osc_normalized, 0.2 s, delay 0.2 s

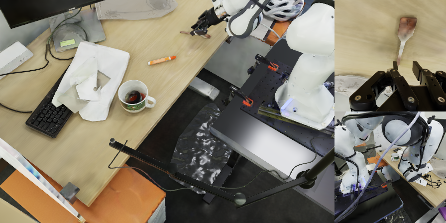R 549 -140 36, 58 28 -77, -42 91 1, 36. Camera -9 835 1183, 30 -41 -86, -81 -59 0

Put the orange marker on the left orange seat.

[0.030, 0.118, 0.030, -0.010, 0.007, 0.061, 0.17]
